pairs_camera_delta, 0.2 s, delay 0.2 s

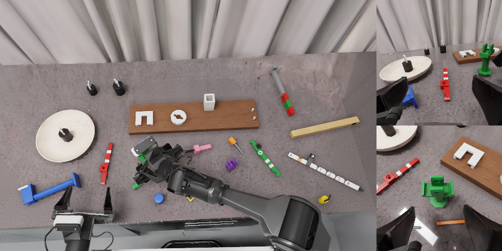R -115 100 818, -44 -11 89, 76 -58 31, 72. L -283 190 765, -1 -83 55, 99 6 10, 100. Camera 852, 0 -45 -89

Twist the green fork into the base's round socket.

R: position x=-5 y=-17 z=-24 rotation rx=+2.8 ry=-0.5 rz=+1.1 grip=-1 | L: position x=+0 y=+0 z=+0
